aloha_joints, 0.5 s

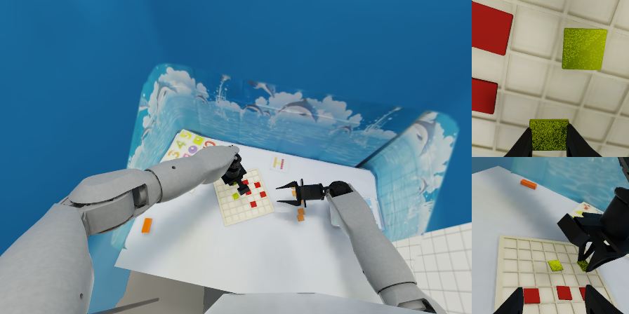R joints 2 -19 10 76 -2 37 78, 437 -104 144, 1 98 -21, 94 6 33, 44. L joints 50 24 -93 -63 -32 -12 57, 543 72 29, -4 -2 -100, -49 87 0, 23. Torso joints -111. Base. Head 0 60. Camera 162 59 913, 50 0 -87, -2 -100 -1
[0.870, 0.419, -1.616, -1.094, -0.564, -0.211, 1.000, 0.26, 0.042, -0.330, 0.179, 1.327, -0.035, 0.639, 1.358, 0.49, -0.111, 0.000, 0.000, 0.000, 0.000, 1.042]

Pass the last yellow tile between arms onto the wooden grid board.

[0.861, 0.428, -1.638, -1.124, -0.616, -0.187, 0.982, 0.21, 0.042, -0.330, 0.179, 1.327, -0.035, 0.639, 1.358, 0.50, -0.111, 0.000, 0.000, 0.000, 0.000, 1.041]
